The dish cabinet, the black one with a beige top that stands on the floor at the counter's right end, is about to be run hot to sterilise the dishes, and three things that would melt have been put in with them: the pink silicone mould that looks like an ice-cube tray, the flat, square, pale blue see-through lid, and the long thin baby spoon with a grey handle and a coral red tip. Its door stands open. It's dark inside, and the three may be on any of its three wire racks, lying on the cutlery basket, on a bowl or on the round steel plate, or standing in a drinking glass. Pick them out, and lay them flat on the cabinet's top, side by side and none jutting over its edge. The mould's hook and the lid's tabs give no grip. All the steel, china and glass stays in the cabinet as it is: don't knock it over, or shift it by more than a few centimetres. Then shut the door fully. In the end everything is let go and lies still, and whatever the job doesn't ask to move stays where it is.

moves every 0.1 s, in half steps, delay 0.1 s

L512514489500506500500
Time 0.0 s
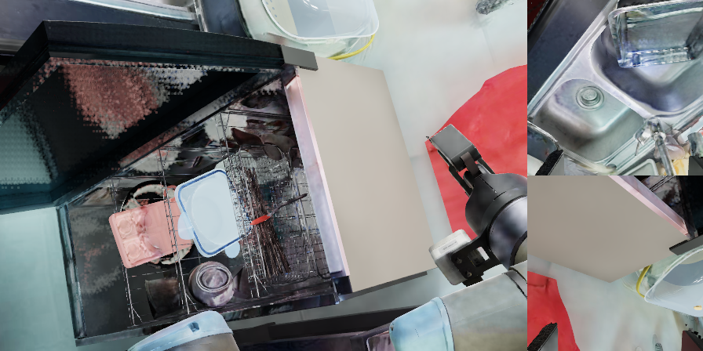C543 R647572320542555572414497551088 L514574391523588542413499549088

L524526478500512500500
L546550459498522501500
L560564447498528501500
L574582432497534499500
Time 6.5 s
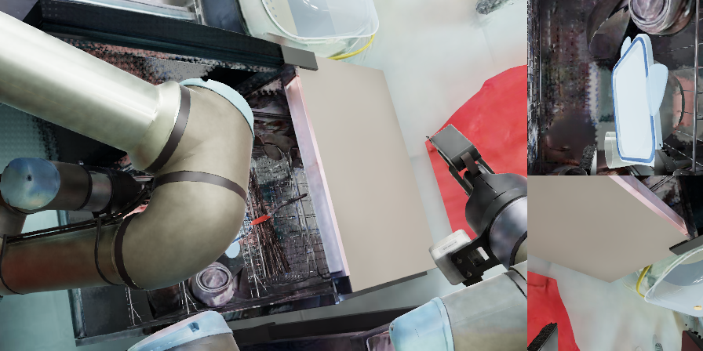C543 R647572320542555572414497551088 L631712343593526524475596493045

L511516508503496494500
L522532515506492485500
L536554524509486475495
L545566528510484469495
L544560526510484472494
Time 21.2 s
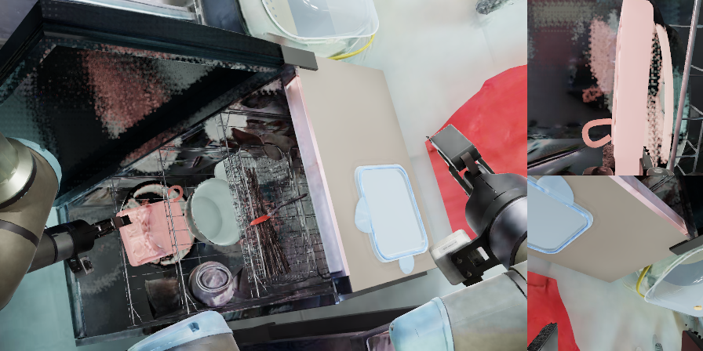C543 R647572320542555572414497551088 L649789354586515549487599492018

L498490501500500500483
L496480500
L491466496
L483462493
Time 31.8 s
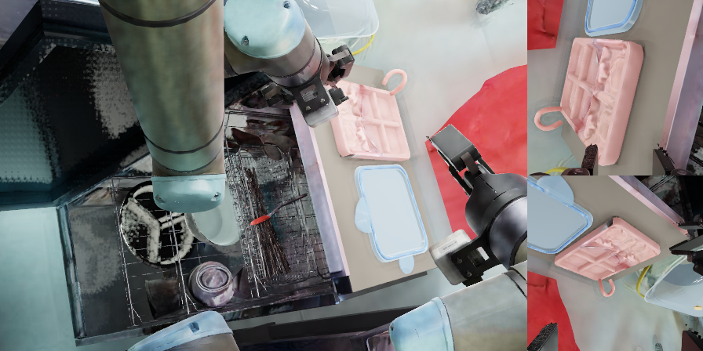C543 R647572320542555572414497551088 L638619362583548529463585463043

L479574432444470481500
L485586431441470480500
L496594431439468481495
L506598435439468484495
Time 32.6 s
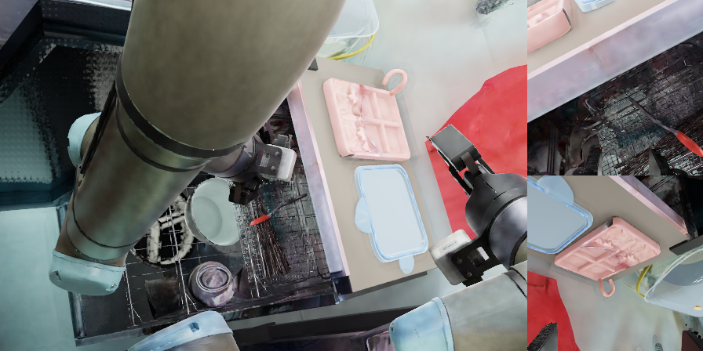C543 R647572320542555572414497551088 L638650338584548526507537407037

L542584452450476484500
L535570460458478486500
L524548473473486492500
L519536480481490494500
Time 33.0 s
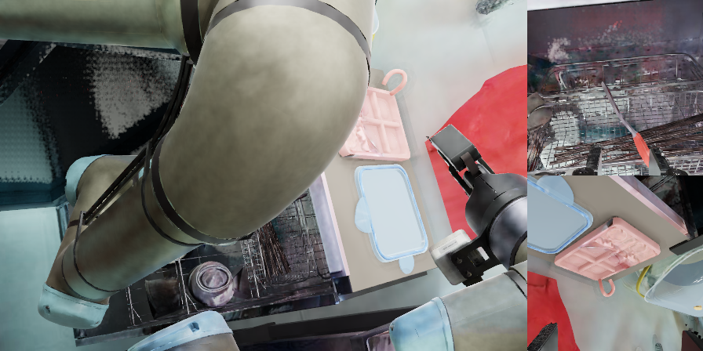C543 R647572320542555572414497551088 L645664329585547524524506403037

L509518491492496498500
L504510495
hold
hold
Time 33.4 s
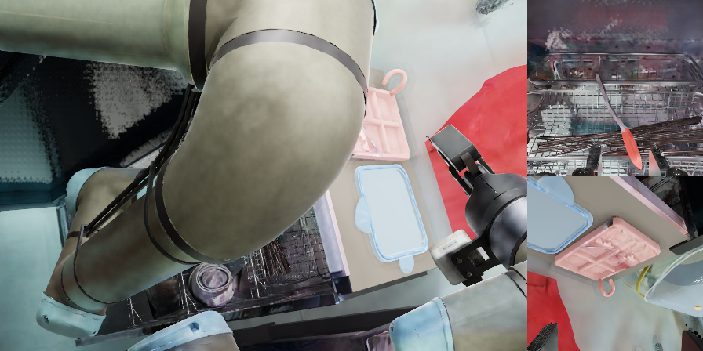C543 R647572320542555572414497551088 L647668327585547524527500404037

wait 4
L518506504501500497500
L535512506500502496500
L558520509501502493500
L568524511502502492500
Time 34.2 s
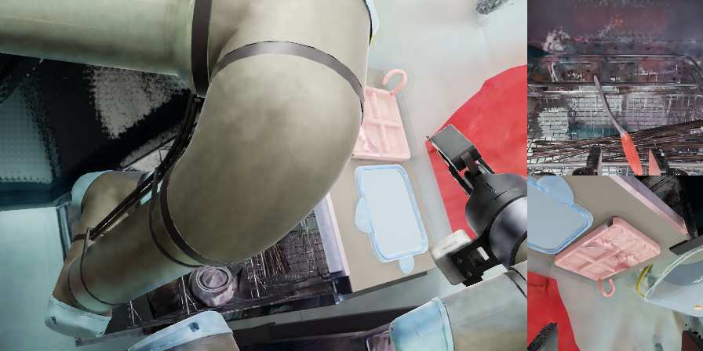C543 R647572320542555572414497551088 L651669328586545524527499404037

L563526511502502495500
L550526512
L534522511
L528520510
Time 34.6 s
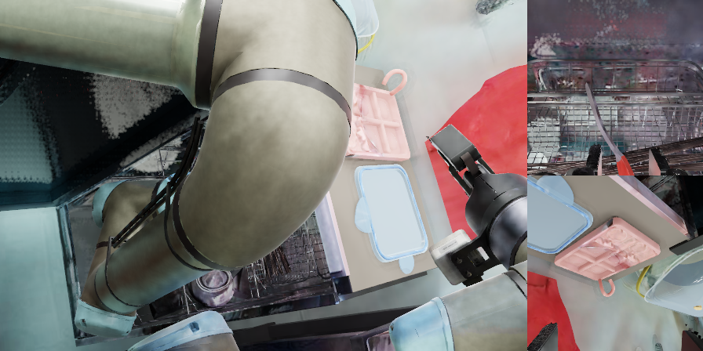C543 R647572320542555572414497551088 L662674330588543523526499403037

L516512507502500499463
L509508504502500499463
L503502501500500500465
L501500502500500500483
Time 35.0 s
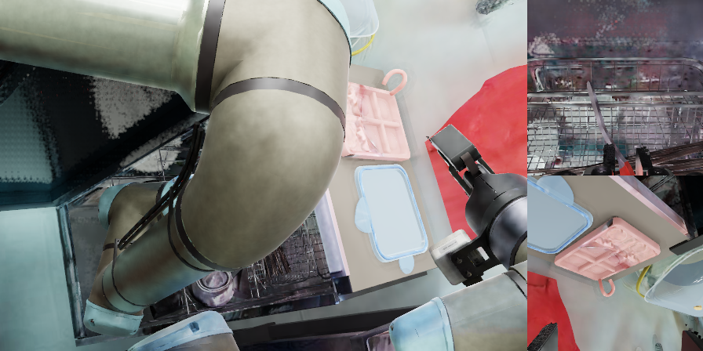C543 R647572320542555572414497551088 L665676331588542523525500403014

L500500500500500500491
L500500500500500500491
L497490499500500500491
L495478498
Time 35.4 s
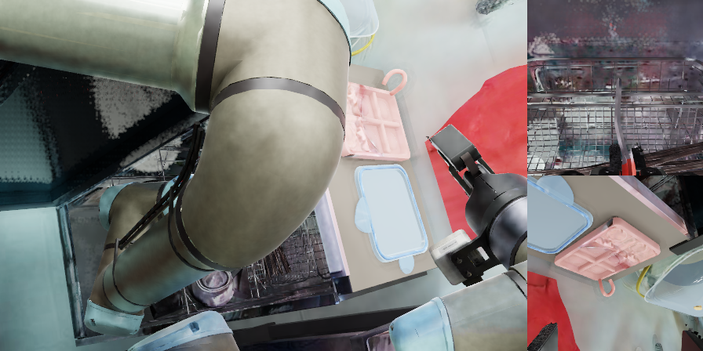C543 R647572320542555572414497551088 L665676331588542523526500403010

L481464494
L472460490
L480472493
L494486497
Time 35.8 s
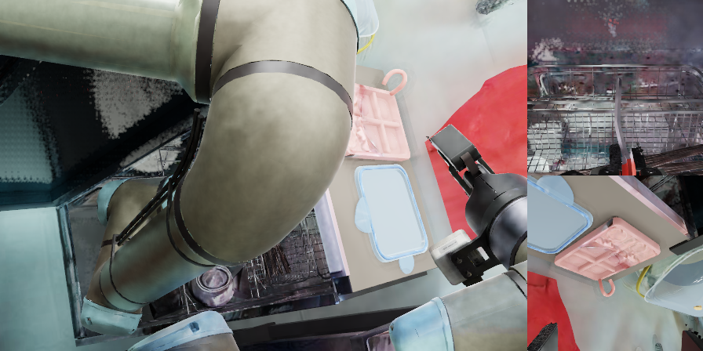C543 R647572320542555572414497551088 L661671331588542523525500403010

hold
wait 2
L493490495503508505491
L486482492506514511491
L472470486511530519491
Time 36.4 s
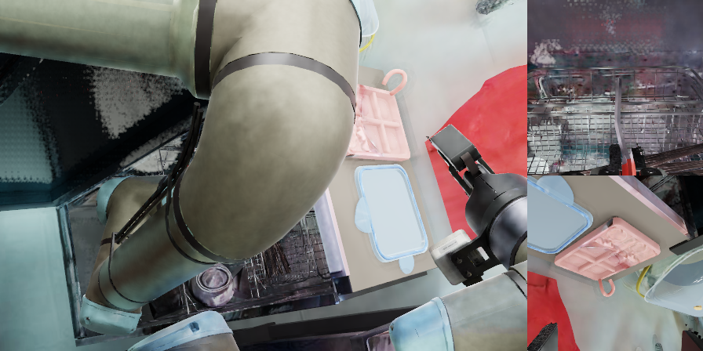C543 R647572320542555572414497551088 L660669330588544521523501403010

L463464482512540526491
L449456478515554531491
L443454474515560531491
L440452474514564529491
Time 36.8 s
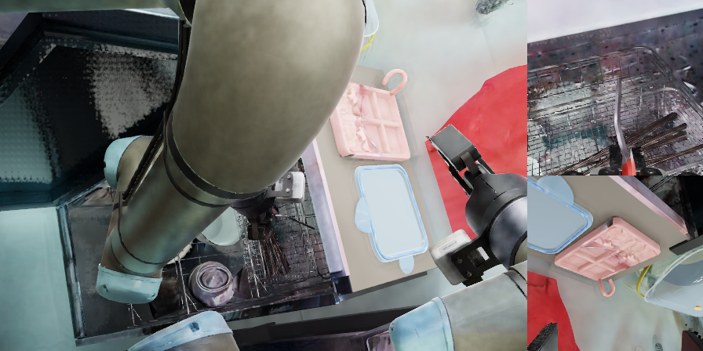C543 R647572320542555572414497551088 L653663326582557502494511401010

L443450474512566526491
L445446478507568521491
L446442480505570518491
L448438485501568513491
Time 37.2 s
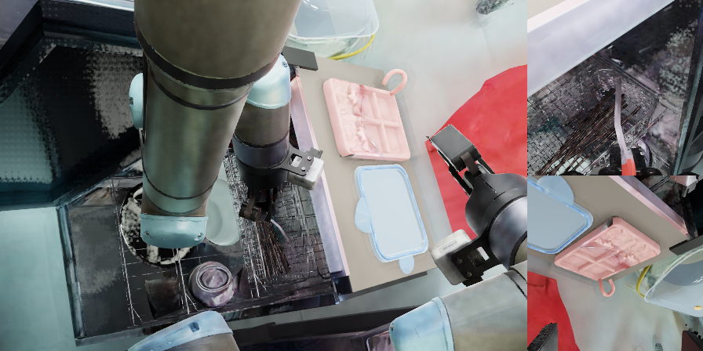C543 R647572320542555572414497551088 L642654321566570473451513414010

L452438488498568508491
L465440494492556502491
L476438497490548499491
L494432501486538496491
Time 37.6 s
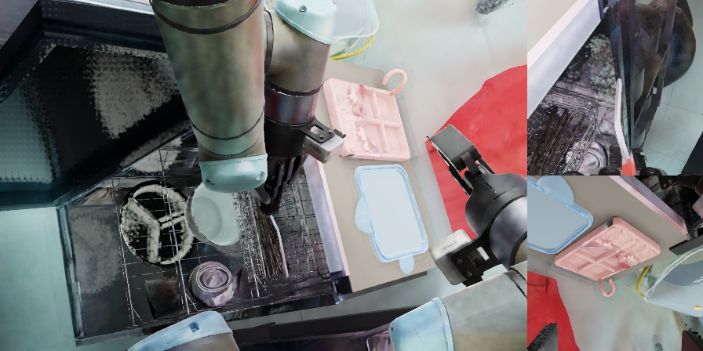C543 R647572320542555572414497551088 L634643319546572449421508440010

L504424503485534494491
L522414506480530493491
L532408508478528494491
L548420512479522495491
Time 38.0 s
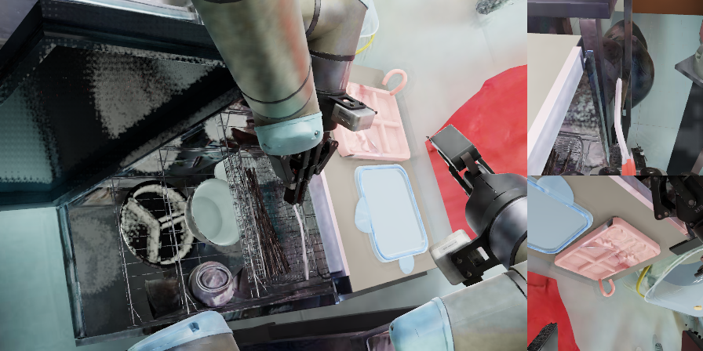C543 R647572320542555572414497551088 L636629320535565432410505458010

L554436511481514499491
L570462516485508501491
L580474520486506503491
L581492522490506503491
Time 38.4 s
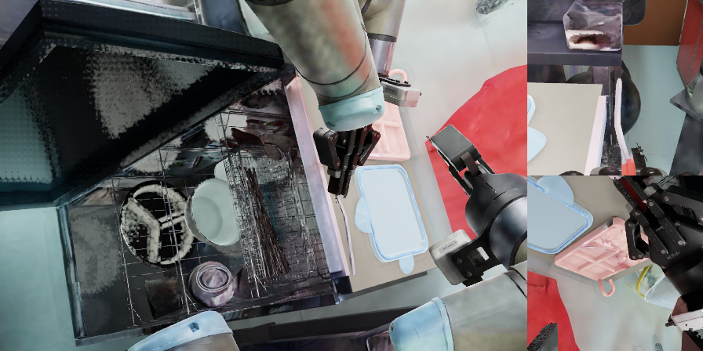C543 R647572320542555572414497551088 L647617322529556422406502466010

L572498522492508502491
L550508516496506502491
L534514511
L514530504
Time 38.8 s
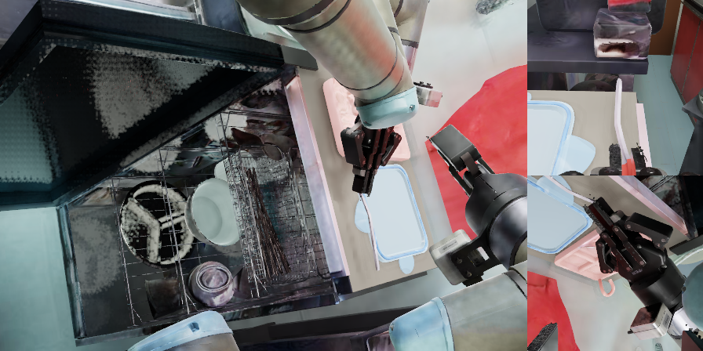C543 R647572320542555572414497551088 L659617326525553419405499470010

L505540502
L500542500
L500538500
L500524500
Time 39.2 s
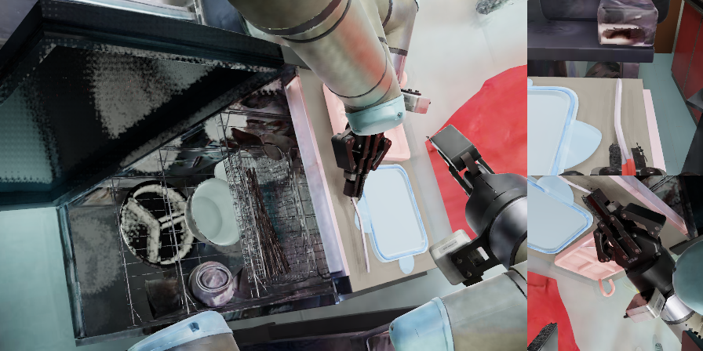C543 R647572320542555572414497551088 L660623326525553419405499470010

L500512500
L500504500
hold
hold
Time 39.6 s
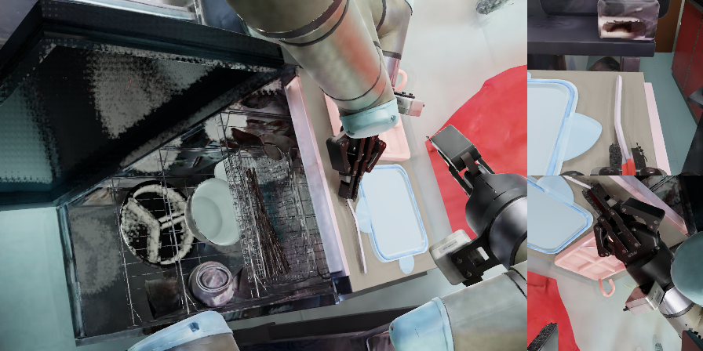C543 R647572320542555572414497551088 L660625326525553419405499470010

hold
L500502500500502500519
L500500500499502498519
L500498500499500498519
L500494500500500500507
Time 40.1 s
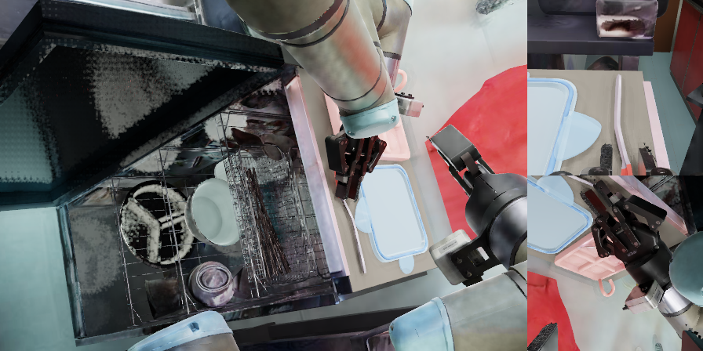C543 R647572320542555572414497551088 L660626326525553419405499470025

L497484506
L497470511
L494454515
L495444516
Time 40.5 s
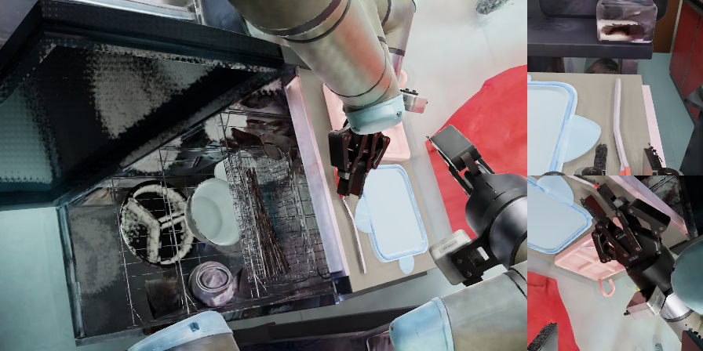C543 R647572320542555572414497551088 L659623327524553419405498470028

L495450516
L498462513
L498480505
L499488503
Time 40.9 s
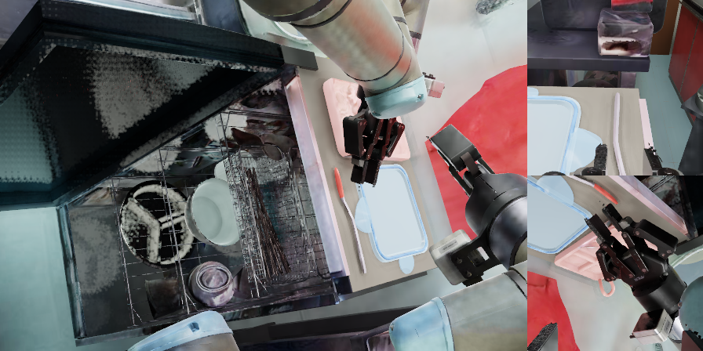C543 R647572320542555572414497551088 L659616329524553419405498470028

L500494500
L500496500
L500496500
L500496500
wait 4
L482498510499494503500
L463500520501490506500
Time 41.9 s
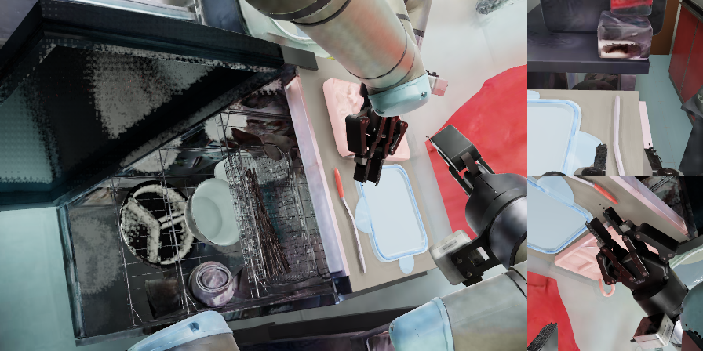C543 R647572320542555572414497551088 L658615330525553419405499470028

L429502537502484512500
L408504548504482516500
L384504559504478516492
L377504563505478513492
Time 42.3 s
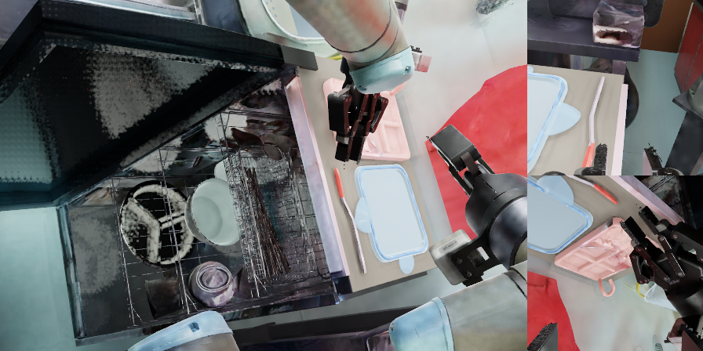C543 R647572320542555572414497551088 L645615336528556422408492461028

L371506564508480510489
L371506564508482510500
L371506564508482507494
L371508564507480505500
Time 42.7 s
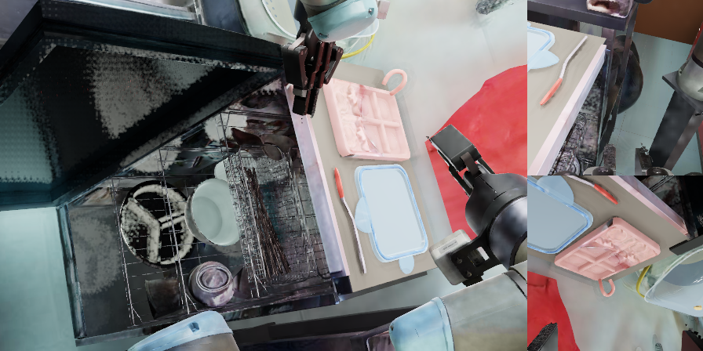C543 R647572320542555572414497551088 L622615348534561429415488449017

L368508563509480504494
L367510561509480504500
L368510559510480501493
L368514559510480501500
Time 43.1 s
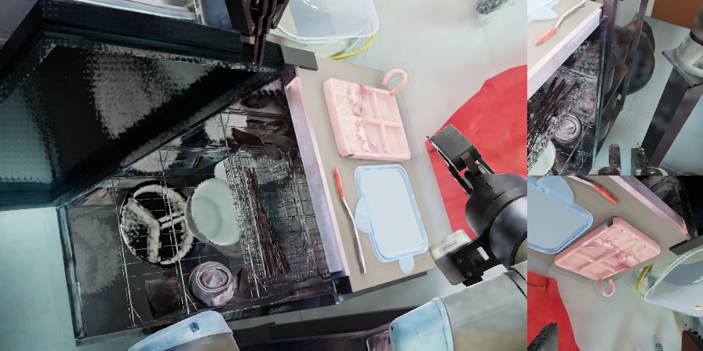C543 R647572320542555572414497551088 L597616360541566437422489438010

L373516556511484499493
L377520554511486499500
L394524544511490496495
L410524536509494495500
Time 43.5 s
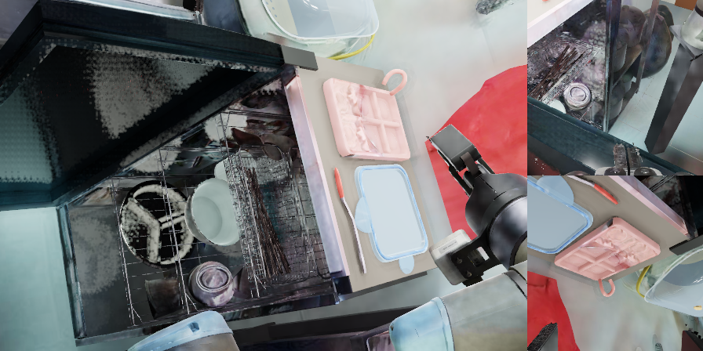C543 R647572320542555572414497551088 L574619370548570447429495430003

L441528521507498496500
L461528512
L484544500
L494558494
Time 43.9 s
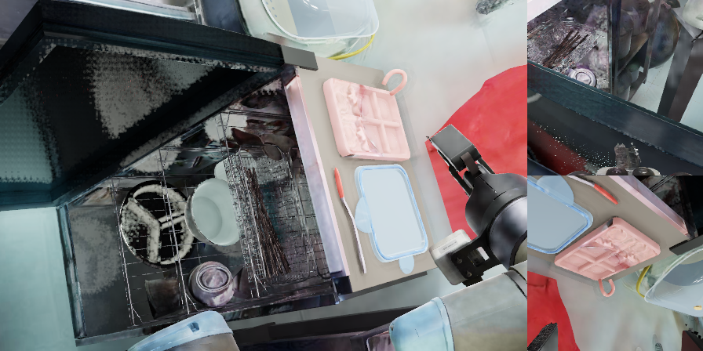C543 R647572320542555572414497551088 L564624374551571450431499428002

L501562490
L502550492
L502528495
L500512496
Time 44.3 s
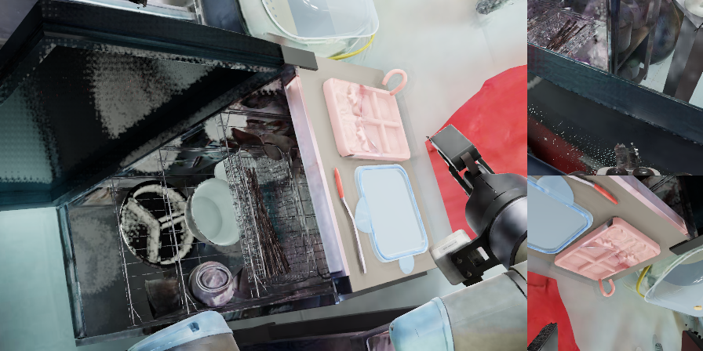C543 R647572320542555572414497551088 L564633373551571450431499428002

L499504498
hold
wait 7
L505500484
L510500469
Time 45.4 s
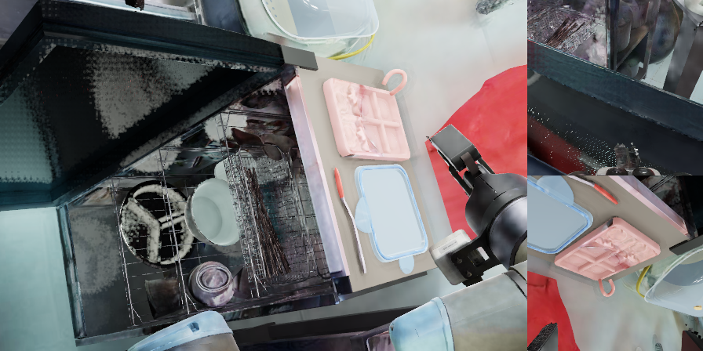C543 R647572320542555572414497551088 L564634372550571450431499428002

L516498450500498500499
L518498445502494499499
L526498422502488499499
L535498401499486498499
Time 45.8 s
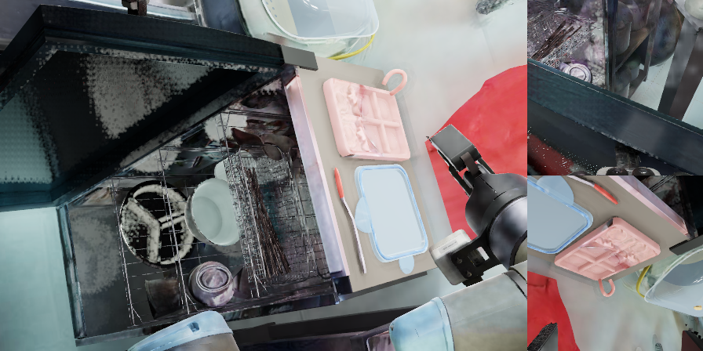C543 R647572320542555572414497551088 L566634364552571452432499426001

L551496385497482499499
L560498385500482500499
L574498389500480500499
L581498394500482500499
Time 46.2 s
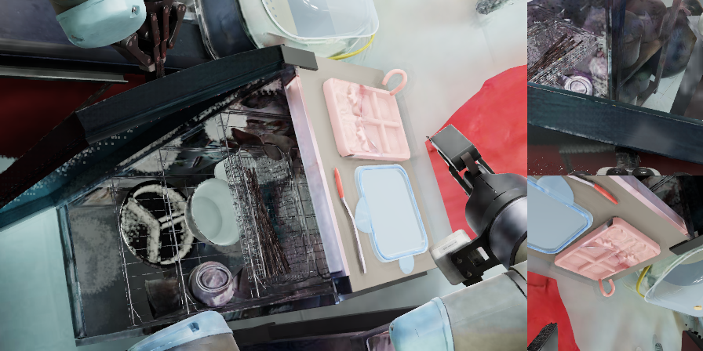C543 R647572320542555572414497551088 L576634343557571458441499419001

L593498403500480500499
L600498411500482500499
L607500425500480500499
L612500434500482500499
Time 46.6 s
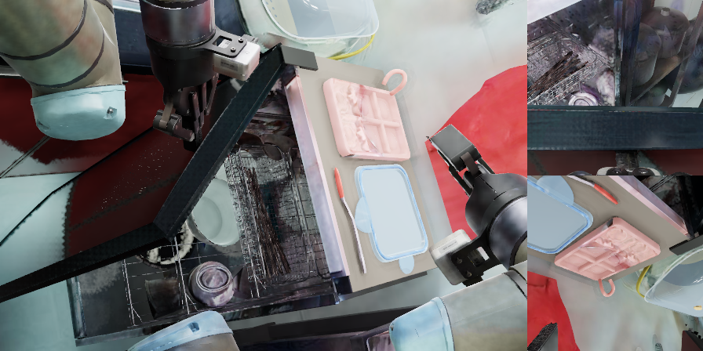C543 R647572320542555572414497551088 L593634326562571466452499412001

L607498450500482500499
L598498462500486500499
L591498475500486500499
L590500478500488500499
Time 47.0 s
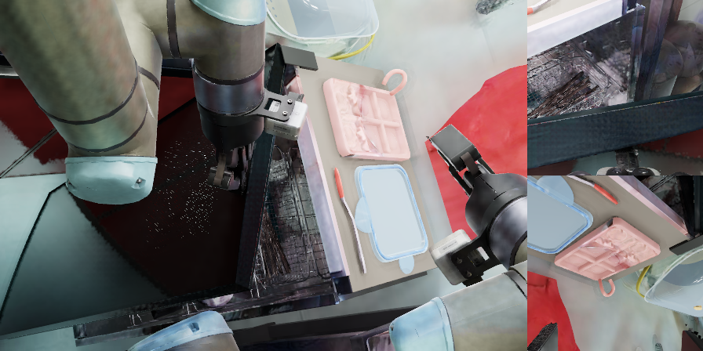C543 R647572320542555572414497551088 L612634317565571473462499408001

L592498484499486498499
L593498490499486498499
L589498497500486500499
L588498502500488500499
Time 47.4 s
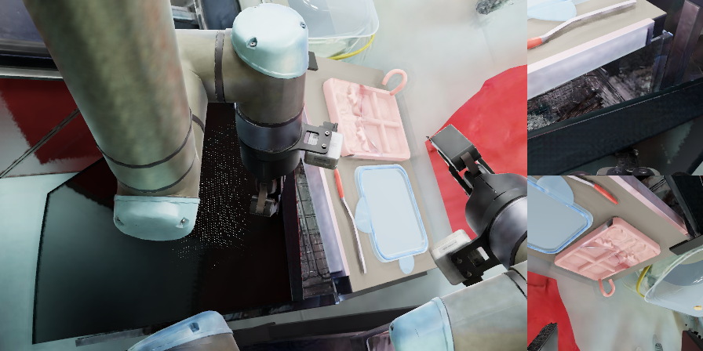C543 R647572320542555572414497551088 L629634315567571478470499405001

L568500504500490500499
L552500503500492500499
L523500501
L511498499
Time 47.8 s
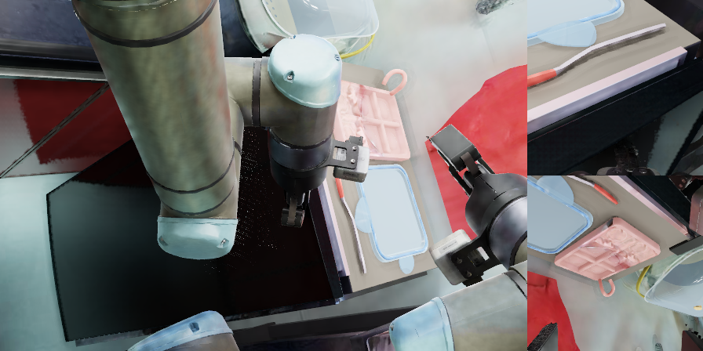C543 R647572320542555572414497551088 L640634316569571483476500403001

hold
hold
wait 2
L483486493500500500526
L465476490500500500526
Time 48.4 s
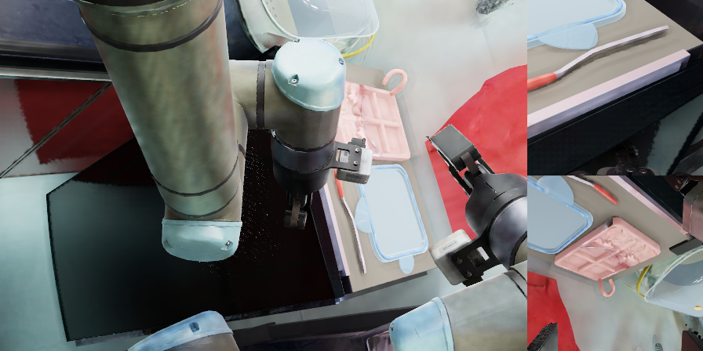C543 R647572320542555572414497551088 L641634315568571483476499403002

L440462483500500500540
L429456479500500500540
L439460481500500500540
L456472486500500500540
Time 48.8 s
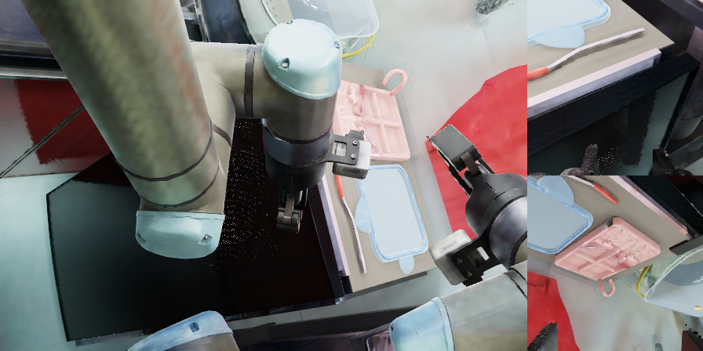C543 R647572320542555572414497551088 L631627312568571483476500403049

L478490494500500500532
L489496497500500500519
L498502501500500500505
hold
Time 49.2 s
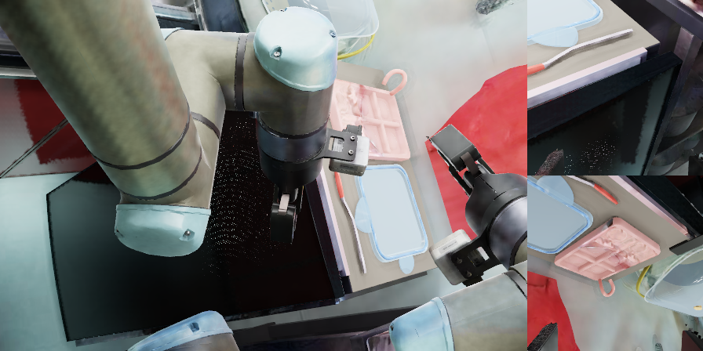C543 R647572320542555572414497551088 L627625311568571483476500403088

hold
hold
hold
hold
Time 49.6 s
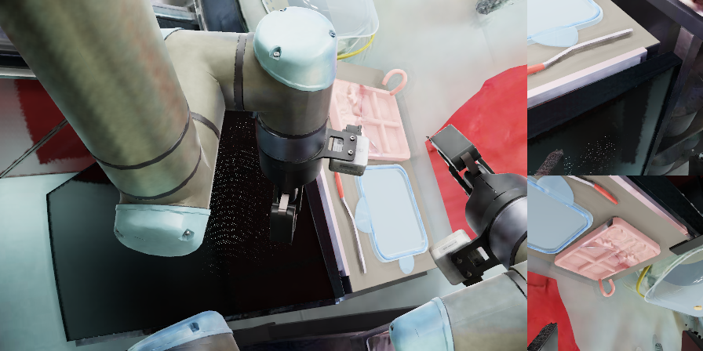C543 R647572320542555572414497551088 L626625311569571483476500403088

hold
hold
hold
hold
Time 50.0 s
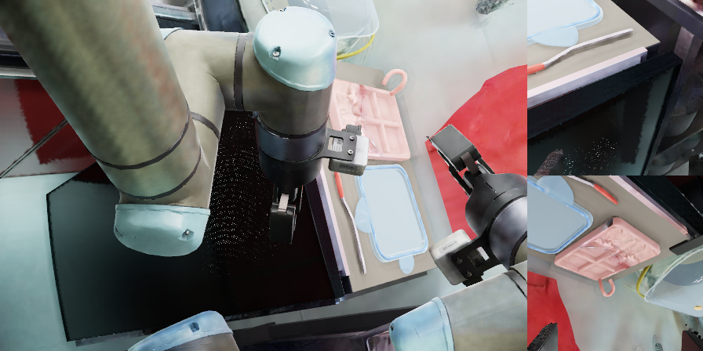C543 R647572320542555572414497551088 L626625311569571483476500403088

hold
hold
hold
